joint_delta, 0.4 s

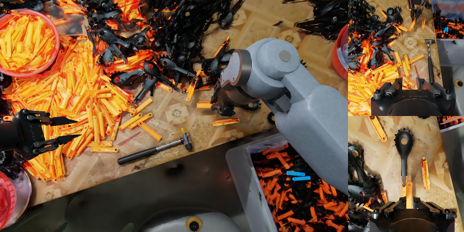R joints -3 75 -30 65 154 40 85, 555 -19 43, 0 17 -99, -100 0 0, 12. L joints -76 -32 140 -92 -71 -2 43, 471 299 172, 20 -54 -82, -94 -34 0, 29. Camera 407 82 736, 17 0 -99, 1 -100 0

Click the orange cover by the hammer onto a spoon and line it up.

R496516506451503477475488 L500500500500500500500501
